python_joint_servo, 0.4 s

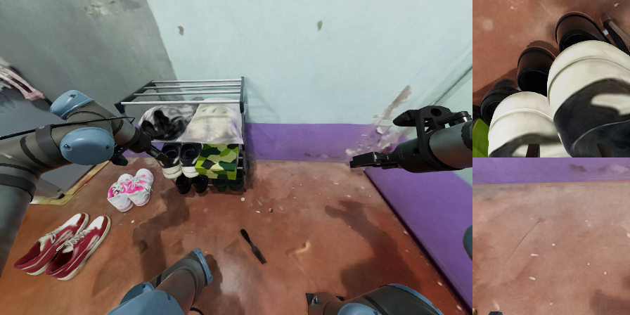R joints -72 -53 -110 -78 83 16, 371 -366 430, 51 0 -86, -1 -100 -1, 87. L joints -52 -73 -105 -86 69 -110, 451 363 351, 29 -20 -93, 56 83 0, 41. Camera 77 8 762, 69 8 -72, 7 -100 -4
right.servo_j([-1.261, -0.927, -1.926, -1.370, 1.441, 0.282])
right.gripper.move(0.087)
left.servo_j([-0.915, -1.270, -1.824, -1.504, 1.200, -1.916])
left.gripper.move(0.041)

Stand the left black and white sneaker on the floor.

left.servo_j([-0.955, -1.298, -1.918, -1.371, 1.204, -1.951])
left.gripper.move(0.040)
